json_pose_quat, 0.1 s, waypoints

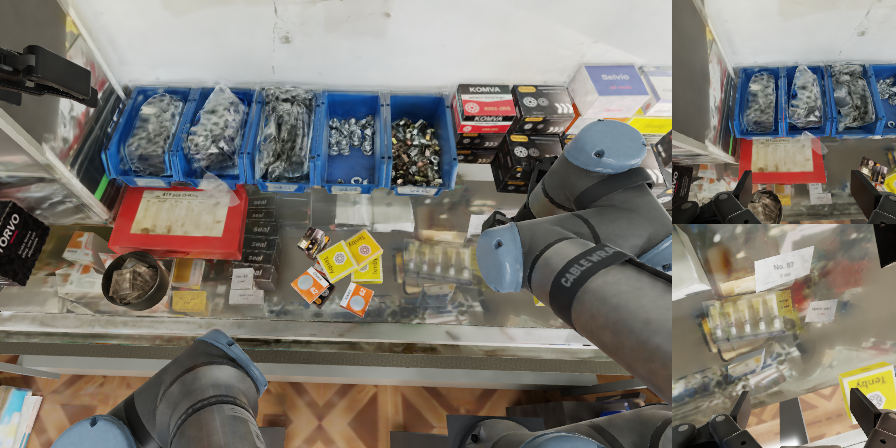R 366 -340 74, 0 -5 -100, -26 -96 5, 88. L 376 321 432, 48 -3 -87, -4 -100 1, 88. Camera 58 -10 734, 48 2 -88, 3 -100 -1
{"right": {"position": [0.366, -0.340, 0.074], "rotation": [0.025, 0.991, -0.132, 0.006], "gripper": 0.088}, "left": {"position": [0.376, 0.321, 0.432], "rotation": [0.010, 0.968, -0.017, 0.250], "gripper": 0.088}}

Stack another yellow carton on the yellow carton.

{"right": {"position": [0.384, -0.270, 0.074], "rotation": [0.035, 0.979, -0.198, 0.013]}}
